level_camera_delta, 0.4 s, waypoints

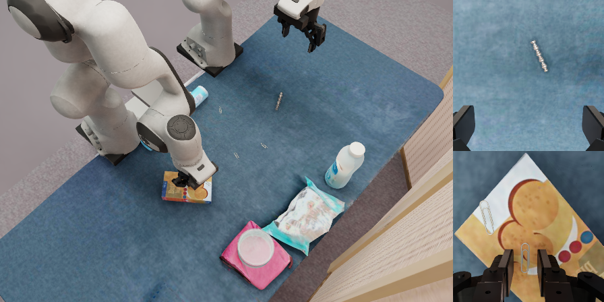R -112 1112 465, 0 100 0, -73 0 -68, 21. L 207 837 786, 2 100 -1, -74 2 67, 85. Camera 1163, 0 89 45, 100 0 0

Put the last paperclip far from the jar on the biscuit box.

R519460524500507500508
